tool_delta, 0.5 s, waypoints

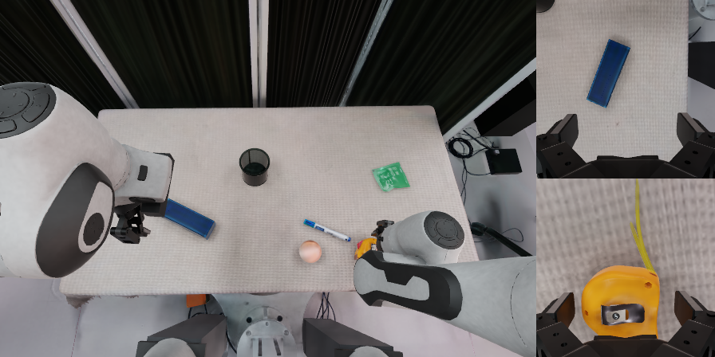R 318 815 96, 0 100 1, -17 1 -98, 85. L -215 540 144, 0 100 0, -5 0 -100, 85. Camera 847, 2 93 36, 100 -3 0

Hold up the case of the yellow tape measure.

R497495511499500500500
